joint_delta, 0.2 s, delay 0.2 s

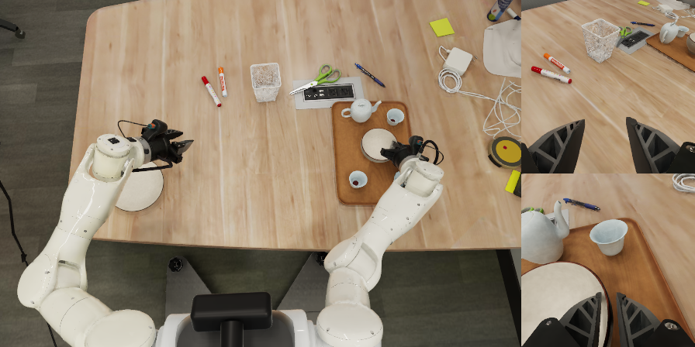R joints -54 -79 138 -57 -39 36 46, 574 -496 55, 76 -2 -65, -17 -97 -17, 11. L joints 46 -40 -48 -87 -50 45 -29, 555 159 193, 49 -60 -63, -70 -70 12, 40. Camera 32 -44 1266, 36 -1 -93, -4 -100 0

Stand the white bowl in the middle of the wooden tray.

R503503504518505484492489 L498502504500494498503501
